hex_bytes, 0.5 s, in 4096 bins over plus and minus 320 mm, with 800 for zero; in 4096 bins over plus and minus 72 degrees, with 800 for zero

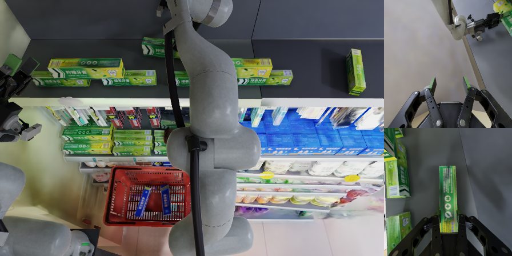R -69 650 744, -46 89 6, 14 0 99, 40. L -369 400 416, 65 -43 62, -16 72 67, 76. Camera 1175, 0 86 51, 100 0 0

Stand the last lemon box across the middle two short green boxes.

83F80875B7CD82F7F8FC48C789C80D7E38B1871039
